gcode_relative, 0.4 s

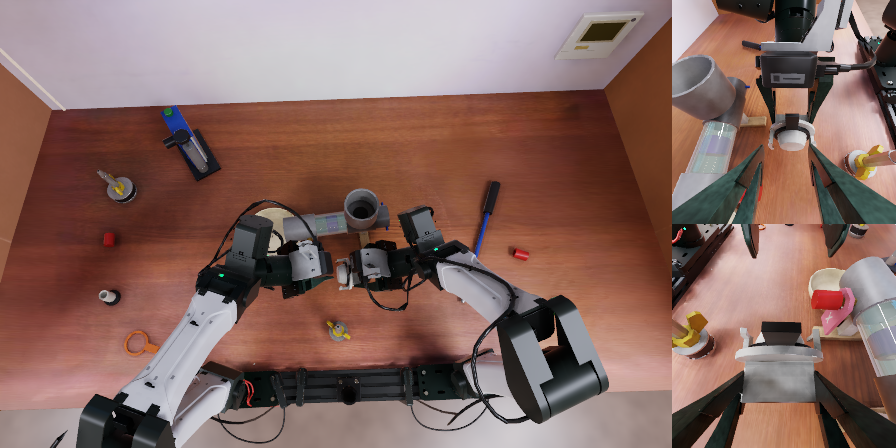R 231 -31 81, 0 79 -62, 99 9 11, 54. L 227 37 150, 15 -81 -57, -99 -13 -8, 42. Camera 37 15 903, 35 0 -94, -4 -100 -1

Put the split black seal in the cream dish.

T1 G91 G1 X0.5 Y0.2 Z0.4 A0.0 B0.2 C0.0 S42.6
T2 G91 G1 X-0.3 Y0.1 Z-0.3 A0.0 B0.4 C0.3 S41.7
